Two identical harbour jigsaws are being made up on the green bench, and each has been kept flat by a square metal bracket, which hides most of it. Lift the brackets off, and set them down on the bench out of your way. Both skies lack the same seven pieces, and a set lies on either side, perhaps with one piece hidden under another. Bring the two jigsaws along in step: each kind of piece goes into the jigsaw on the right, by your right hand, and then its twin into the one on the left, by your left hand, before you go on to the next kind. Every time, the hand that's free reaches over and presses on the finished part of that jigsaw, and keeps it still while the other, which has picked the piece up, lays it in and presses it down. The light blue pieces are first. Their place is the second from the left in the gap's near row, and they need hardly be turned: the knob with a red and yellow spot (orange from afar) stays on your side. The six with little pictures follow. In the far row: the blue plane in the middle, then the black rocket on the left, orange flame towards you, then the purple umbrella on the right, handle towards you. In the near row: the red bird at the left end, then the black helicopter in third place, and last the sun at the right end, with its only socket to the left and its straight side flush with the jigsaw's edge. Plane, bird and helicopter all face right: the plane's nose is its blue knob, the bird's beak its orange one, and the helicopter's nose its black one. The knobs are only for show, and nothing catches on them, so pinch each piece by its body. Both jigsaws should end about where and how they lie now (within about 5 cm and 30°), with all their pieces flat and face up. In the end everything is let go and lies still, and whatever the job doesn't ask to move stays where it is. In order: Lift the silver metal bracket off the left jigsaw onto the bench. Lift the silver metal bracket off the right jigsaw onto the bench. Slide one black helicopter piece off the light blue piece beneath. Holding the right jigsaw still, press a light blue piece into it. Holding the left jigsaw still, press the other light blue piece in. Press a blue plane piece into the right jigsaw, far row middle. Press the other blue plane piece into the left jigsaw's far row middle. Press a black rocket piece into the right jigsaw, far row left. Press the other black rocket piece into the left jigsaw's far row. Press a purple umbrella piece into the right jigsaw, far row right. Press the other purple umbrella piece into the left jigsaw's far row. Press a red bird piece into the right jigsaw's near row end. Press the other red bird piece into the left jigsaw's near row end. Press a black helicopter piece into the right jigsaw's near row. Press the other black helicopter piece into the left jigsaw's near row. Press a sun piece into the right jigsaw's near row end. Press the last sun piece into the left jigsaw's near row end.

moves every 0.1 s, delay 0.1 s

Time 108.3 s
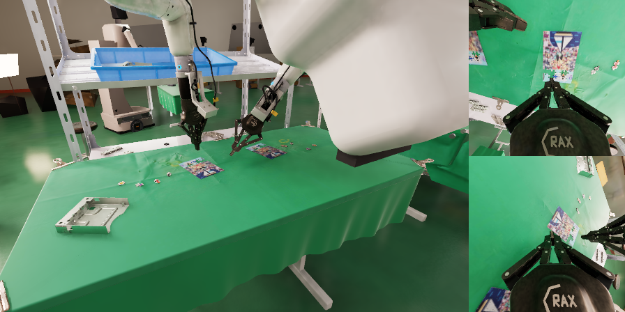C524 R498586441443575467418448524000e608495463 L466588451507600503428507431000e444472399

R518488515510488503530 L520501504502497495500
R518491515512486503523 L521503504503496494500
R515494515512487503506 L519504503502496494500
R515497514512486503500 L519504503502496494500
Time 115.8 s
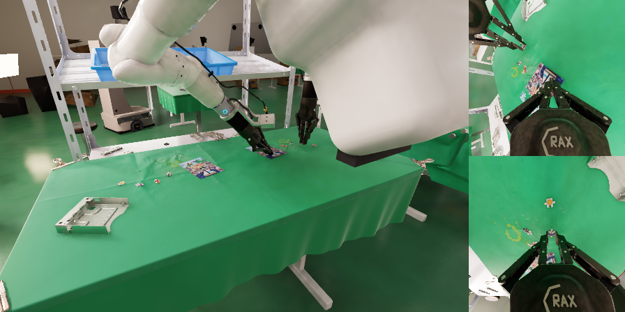C524 R570592484497600496541498409017e617475466 L537599465563572530485549414000e446508387

R477499503500517500490 L500501500
R477500503500517500490 L500502500
R478501503501517500490
R477501504501517501490e483495504
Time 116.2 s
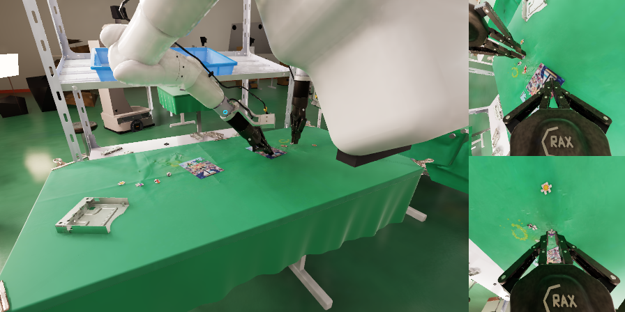C524 R562592486497600498515498401017e609476468 L537599465563571530485550414000e447509387

R477501504501517501490e483495504 L499502499
R477500504501518501490 L499501499
R476500503500517501490 L499501499
R478500504500517501490
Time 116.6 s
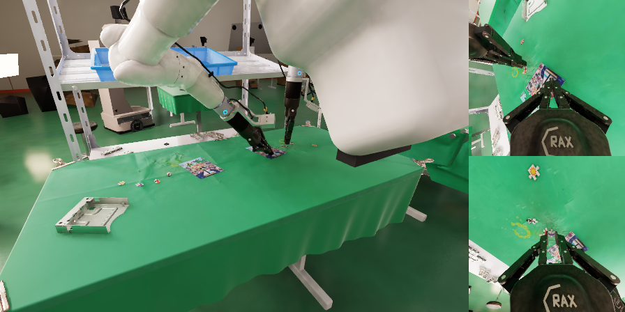C524 R554593487497600500489499401017e603475469 L537599465563571530485550415000e447509387

R477500503501518501490
R477501503501517501490
R476501503500517501490
R477501503500518501490
